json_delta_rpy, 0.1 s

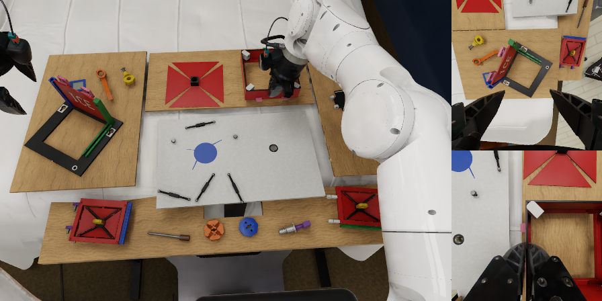R 591 -119 82, -1 26 -97, 100 2 -1, 3. L 478 447 249, 0 0 -100, -100 -2 0, 83. Camera 89 34 735, 44 -2 -90, -4 -100 0

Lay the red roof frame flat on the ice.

{"right": {"position": {"x": -2.6, "y": 0.3, "z": 13.8}, "rotation": {"roll": -3.6, "pitch": -2.6, "yaw": 1.8}, "grip": 0.00}}
